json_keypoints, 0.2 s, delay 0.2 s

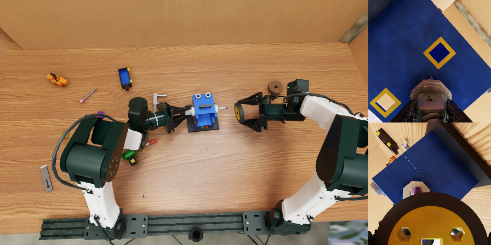R 362 -178 110, 22 87 -43, -65 -20 -73, 71. L 374 19 89, 31 -93 -18, 72 10 69, 18. Camera 62 39 785, 37 -2 -93, -3 -100 1
{"right": {"points": [335.4, -283.2, 162.3, 391.6, -169.3, 143.5, 332.2, -187.5, 76.7]}, "left": {"points": [336.7, 131.2, 111.5, 387.9, 21.3, 102.5, 360.6, 17.4, 76.3]}}

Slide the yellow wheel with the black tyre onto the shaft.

{"right": {"points": [355.5, -282.6, 141.3, 404.3, -173.2, 114.7, 368.1, -177.5, 79.2]}, "left": {"points": [338.0, 127.3, 110.6, 384.6, 16.6, 97.9, 365.0, 13.9, 79.0]}}
